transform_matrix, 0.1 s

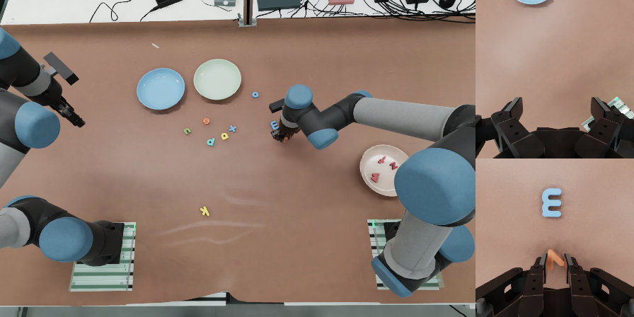R 390 -129 40, -1 0 -100, 40 -92 0, 21. L 337 522 332, 0 2 -100, -68 -73 -2, 85. Camera -50 36 1046, 33 2 -94, 0 -100 -2
right matrix: 0.917 0.400 -0.008 0.390 0.400 -0.917 -0.002 -0.129 -0.008 -0.002 -1.000 0.040; gripper: 0.021
left matrix: 0.733 -0.680 0.003 0.337 -0.680 -0.733 0.023 0.522 -0.014 -0.020 -1.000 0.332; gripper: 0.085

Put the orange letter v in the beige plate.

right matrix: 0.961 0.278 0.000 0.368 0.278 -0.961 -0.004 -0.196 -0.001 0.004 -1.000 0.086; gripper: 0.000
left matrix: 0.733 -0.680 0.003 0.337 -0.680 -0.733 0.024 0.522 -0.014 -0.019 -1.000 0.332
